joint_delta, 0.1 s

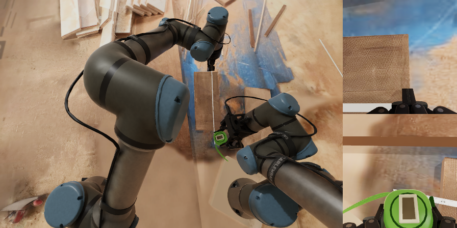R joints -66 -76 -155 -38 116 285, 239 -217 27, -14 43 -89, 98 17 -7, 58. L joints -117 -137 -70 -61 83 -115, 611 -195 24, 0 -10 -100, 100 -4 0, 1. Camera 74 -1 761, 36 1 -93, 1 -100 0

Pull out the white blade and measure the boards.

R498492495510501497460 L501496501503502501499
